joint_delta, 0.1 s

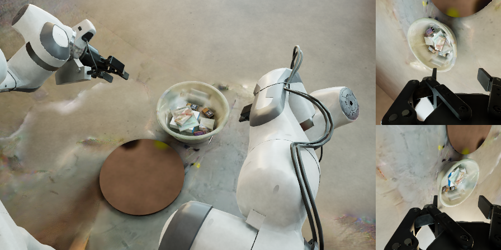R joints 24 -4 -28 -129 43 128 -34, 551 -188 285, 20 56 -81, -10 83 55, 71. L joints -25 -6 34 -132 -44 135 31, 563 254 281, 33 -49 -81, -2 85 -52, 71. Camera -73 -260 1145, 53 23 -82, 40 -92 0

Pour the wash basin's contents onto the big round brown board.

R488644491615614402426501 L503620517583373420581500
